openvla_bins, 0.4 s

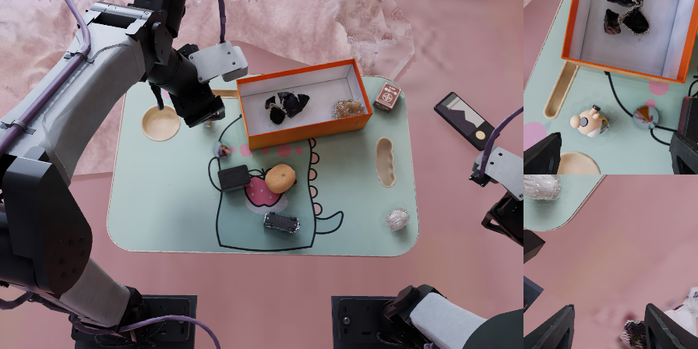R 379 61 587, -5 26 97, 74 -64 21, 46. L -90 -136 652, 36 13 93, 40 87 -27, 71. Camera 714, 0 -30 -95

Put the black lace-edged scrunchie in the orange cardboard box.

128 128 128 128 128 128 134 128 128 128 128 128 128 204
